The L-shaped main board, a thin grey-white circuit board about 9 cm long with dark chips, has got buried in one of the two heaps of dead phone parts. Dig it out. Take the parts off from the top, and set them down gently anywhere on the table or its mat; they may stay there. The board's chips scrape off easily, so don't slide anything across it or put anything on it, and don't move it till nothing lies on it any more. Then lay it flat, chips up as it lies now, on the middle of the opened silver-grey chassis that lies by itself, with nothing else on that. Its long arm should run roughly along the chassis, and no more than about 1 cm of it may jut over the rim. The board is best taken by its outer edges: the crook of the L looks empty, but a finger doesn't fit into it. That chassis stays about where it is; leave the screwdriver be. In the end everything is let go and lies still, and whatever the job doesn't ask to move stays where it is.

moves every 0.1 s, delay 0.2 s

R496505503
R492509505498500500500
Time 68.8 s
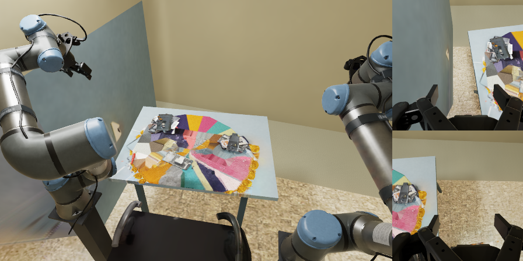C541 R633633440511587548598499480087 L371634498509588547597503477087

R481522513496500501500
R473532518493501502500
R463544525492501502500
R459548528491501502500
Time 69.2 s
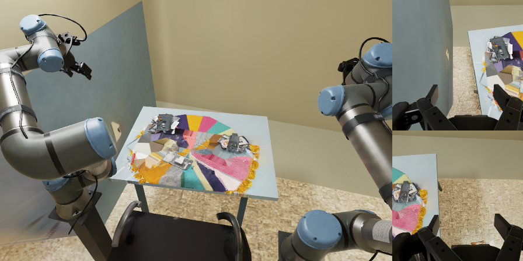C541 R629638443510589545598499480087 L371634498509588547597503477087

R456552530490500502500
R456552530490501503500
R456552529490501503500
R456552529490501503500
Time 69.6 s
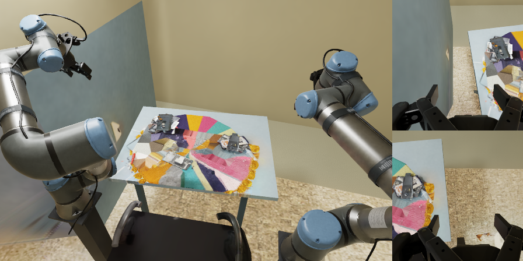C541 R614656453508593535598499479087 L371634498509588547597503477087

R456552529490500502500
R456552530490501502500
R456550530491501503500
R456550530491501503500
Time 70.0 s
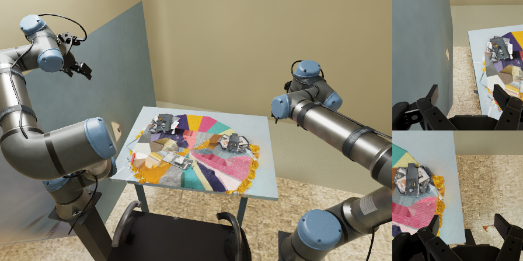C541 R597675464506597522598499478087 L371634498509588547597503477087

R456551530491500503500
R456551531490501502500
R460546527491501502500
R464540524492501502500
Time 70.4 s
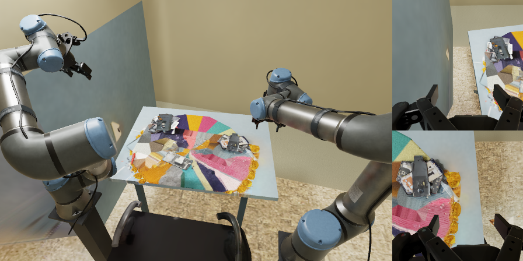C541 R581694475502599510597500477087 L371634498509588547597503477087

R475527516495500502500
R483519512497500501500
R493508505
R496503503
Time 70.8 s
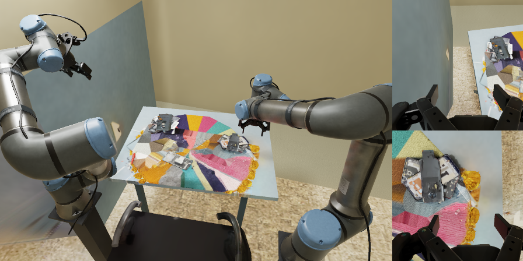C541 R569707483500600501597500476087 L371634498509588547597503477087

hold
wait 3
R497504504
R494508507
R485520517
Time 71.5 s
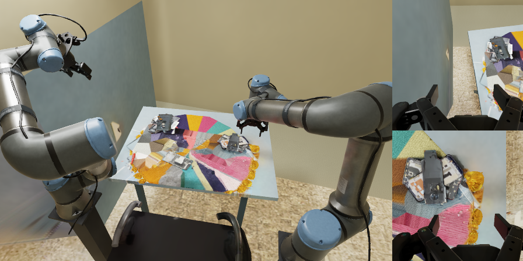C541 R568709484500600500597500476087 L371634498509588547597503477087

R478529525
R470540535
R467544538
R473545532
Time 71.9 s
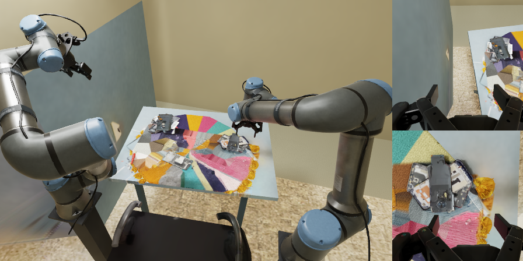C541 R562717491500600501597500476087 L371634498509588547597503477087

R480543523
R491533511
R495524505
R500514500
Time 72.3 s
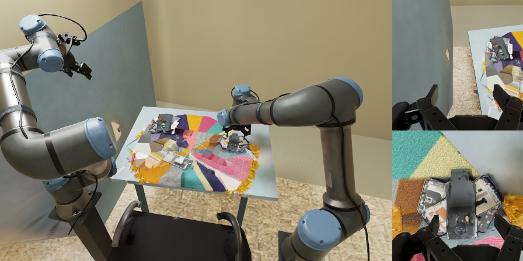C541 R553732501500600500597500476087 L371634498509588547597503477087

R501511499
R501506499
R501503499
hold
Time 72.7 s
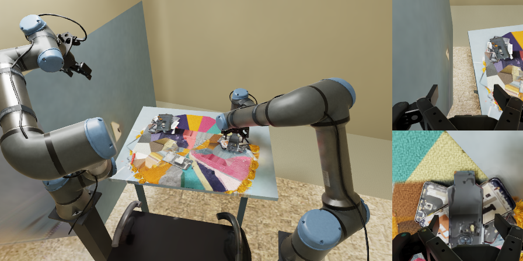C541 R552737502500600501597500476087 L371634498509588547597503477087

hold
hold
R501502500499499500485
R501503500499498500485
R501502500500499500468
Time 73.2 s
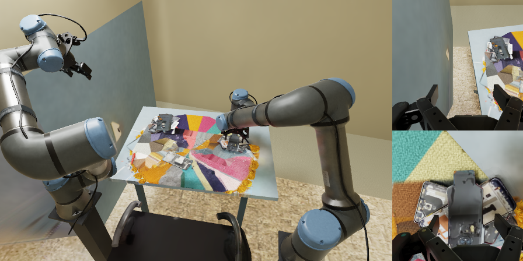C541 R552738502500600500597500476087 L371634498509588547597503477087

R500500500500500500481
R500500500500500500483
R499499500500500500491
R499500501500500500491
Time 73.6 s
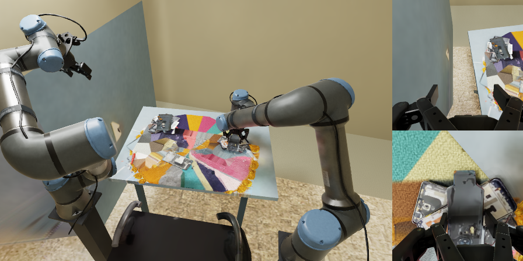C541 R553738502500600500597500477063 L371634498509588547597503477087

R500500500500500500491
R500495500
R500490500
R498478496500503500490
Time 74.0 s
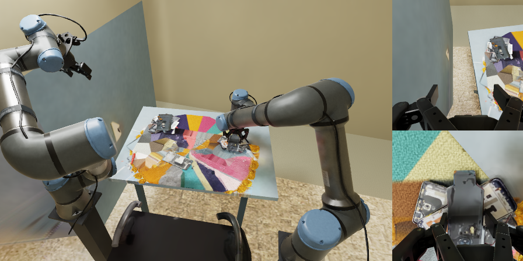C541 R552738502500600500597500478063 L371634498509588547597503477087

R496468493500507500490
R487474477501520500490
R481487465501531500490
R473497449500543500490
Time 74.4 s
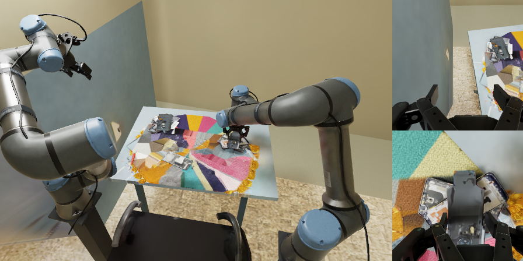C541 R551731500500600500596500471063 L371634498509588547597503477087

R471498444500549501490
R473505448500544501490
R478512457500537500490
R487523476500521500490
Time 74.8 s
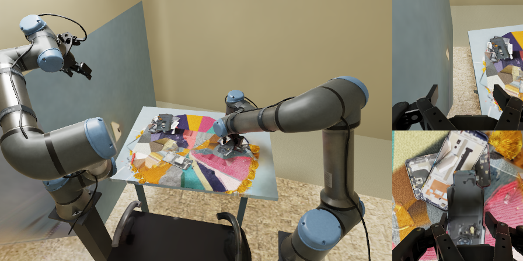C541 R542729482500600500568500426063 L371634498509588547597503477087

R493530487500511500490
R499527498
R500519498
R500508500500500500514
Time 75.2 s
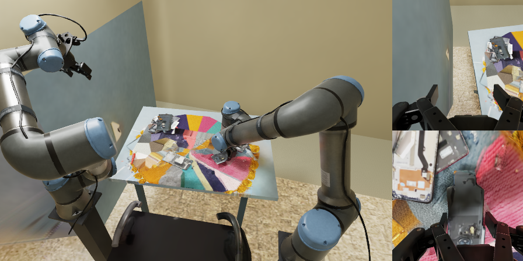C541 R538737473500600500546500411063 L371634498509588547597503477087

R501504499500500500511
R501501500500500500511
hold
hold
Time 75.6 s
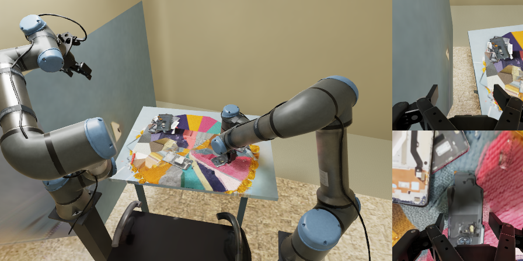C541 R538741473500600500546500411073 L371634498509588547597503477087

hold
R500494500
R500488500
R503477508500501500500
R506471515500503500500
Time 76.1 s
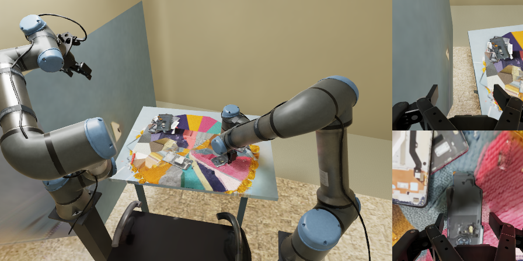C541 R538740472500600500546500411074 L371634498509588547597503477087

R516477534500506500506
R523488547500508500506
R529498558500509500510
R530500558500510500505
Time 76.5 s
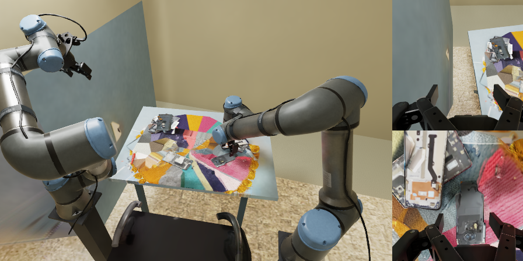C541 R542732480500600500541500409077 L371634498509588547597503477087

R524508546500508500507
R518516534500506500500
R508520515
R503517507
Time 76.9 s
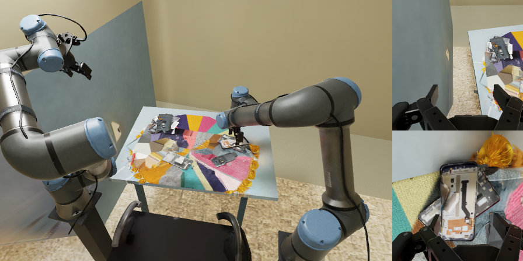C541 R551733500500600500531500405086 L371634498509588547597503477087

R500512500
R500509500
R500505500
R500502499
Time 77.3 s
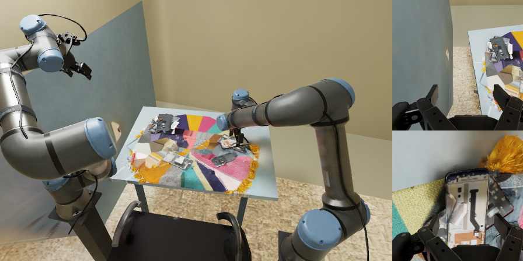C541 R553739503500600500529500404087 L371634498509588547597503477087

hold
hold
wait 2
R500500500500501500471
R500500500500502500471
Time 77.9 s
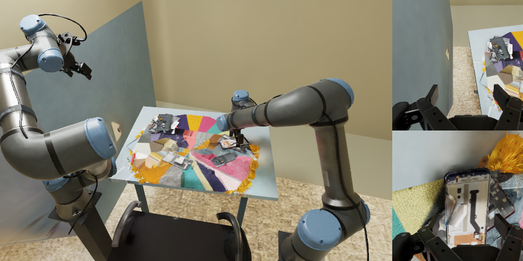C541 R553740502500600500529500404087 L371634498509588547597503477087

R500499500500502500473
R500500500500500500491
R500500500500500500491
R500500500500500500491
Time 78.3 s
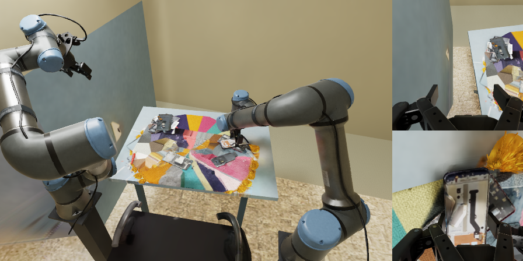C541 R553740502500600500528500404067 L371634498509588547597503477087

hold
hold
R500496500
R500492500
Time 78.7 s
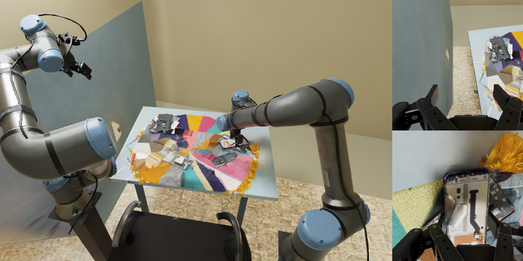C541 R553740502500600500528500404067 L371634498509588547597503477087

R496479504
R493470508
R479474522
R468486533
R455496545
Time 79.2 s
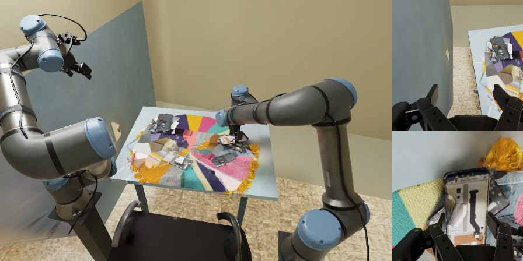C541 R551732504500600499528499404067 L371634498509588547597503477087

R453500548
R454507546
R459513542
R474523526
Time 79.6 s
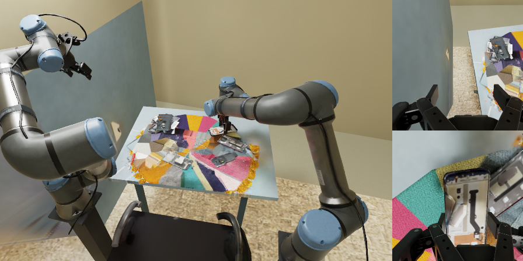C541 R535730520500600500528500404067 L371634498509588547597503477087

R486530514
R497527503
R499520501
R500508500500500500514
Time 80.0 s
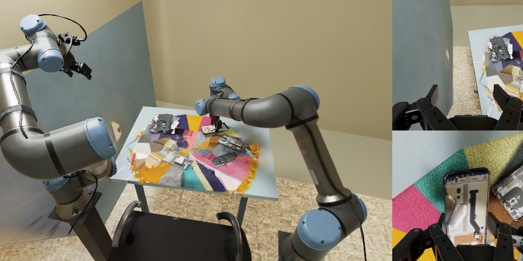C541 R526738529500600500528500404067 L371634498509588547597503477087

R501505500500500500511
R501502500500500500511
R501502500
hold
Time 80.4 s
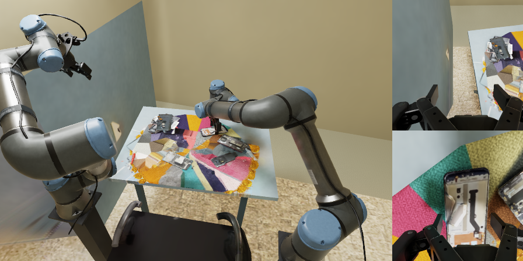C541 R526741529500600500528500404078 L371634498509588547597503477087

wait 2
R501494500 L504505502
R500487500 L507509504498499500500
R500467499500500500506 L518522510496498500500
R500450500501500500506 L525530514494497500500
R507444485501494500508 L536542520492496501500
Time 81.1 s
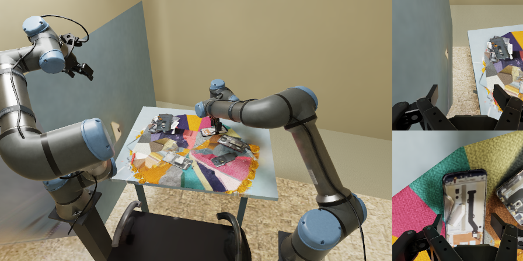C541 R527739529500600499528499404079 L373637499508588546597503477087

R514448471501488500500 L539548522490496501500
R524460450500481500500 L543553524490495501500
R529470442500479500500 L542552524490495500500
R532477436500476501500 L543551524490495501500
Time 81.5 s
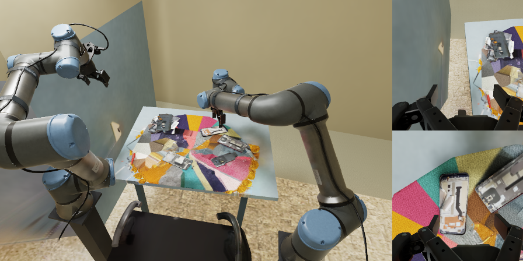C541 R530721522500600500537500407087 L386652506505593537598501482087

R531477437501476501500 L543551524490496501500
R531477436501476501500 L543550525491496501500
R531477436501477500500 L543551525491495500500
R528479443500479500500 L543550525490495500500
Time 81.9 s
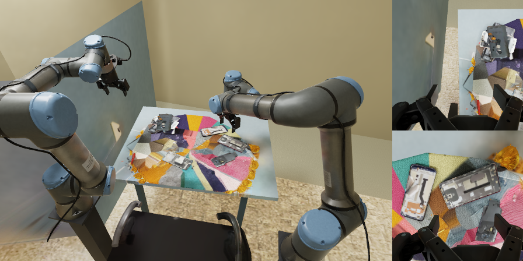C541 R542712499500600500563500422087 L402671515503597525599500488087

R525481449500481500500 L543550524490495501500
R517487465500486500500 L542550524490495501500
R511491476500491500500 L542551524491495501500
R504496490500496500500 L538545522492496501500
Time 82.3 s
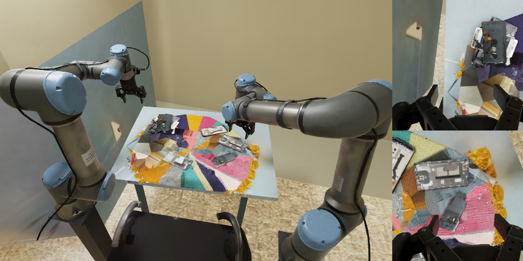C541 R553706478500600500581500441087 L418690524501599512600500494087

R502497495 L534540520493497501500
L523527513495498500500
L515519509496498500500
L507507503
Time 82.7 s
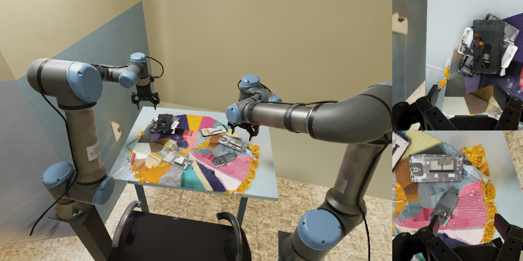C541 R555704474500600500584500446087 L431706532500600502600500499087

L503503502
hold
hold
hold
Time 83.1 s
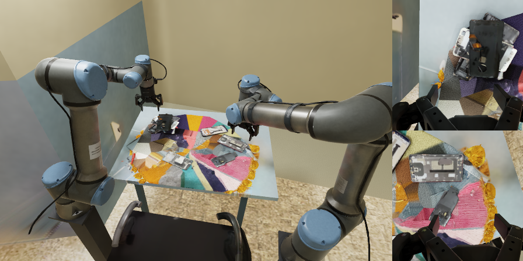C541 R555704474500600500584500446087 L434709534500600500600500500087

R500504503500495500500
R499507507500490500500
R498516516500477500500
R497522523500467500500
R497530530500455500500
R496534533500450500500
